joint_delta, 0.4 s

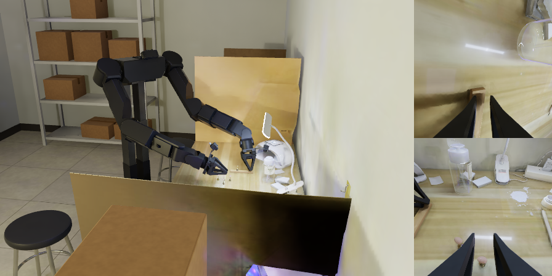R joints -50 5 44 -33 -28 20 6, 683 -6 66, 72 59 -36, 65 -76 4, 23. L joints 58 9 39 27 4 28 -50, 675 176 23, 45 -22 -86, 66 -57 49, 17. Camera 1806 -1099 797, -71 62 -34, 66 75 0

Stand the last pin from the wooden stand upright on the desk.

R503501495498497505496501 L500500501498500505498499
